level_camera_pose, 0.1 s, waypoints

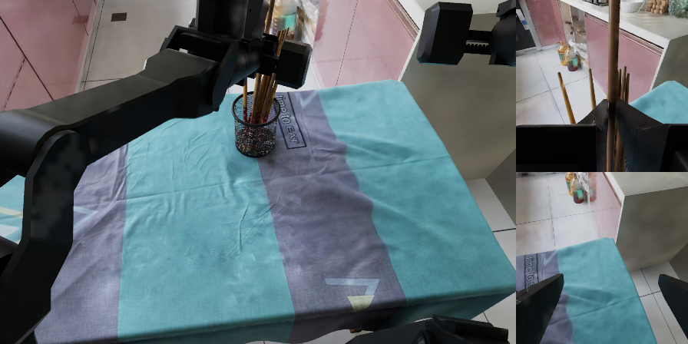R 286 263 381, 11 64 76, 99 -2 -13, 86. L 12 340 493, 35 39 85, 92 0 -38, 5. Camera 550, 1 82 57, 100 -1 0
R572566345511564576599498487086 L503585373535539585592500462005

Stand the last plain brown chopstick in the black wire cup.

R572566345510565576599498488086 L502593372536538585592499462000
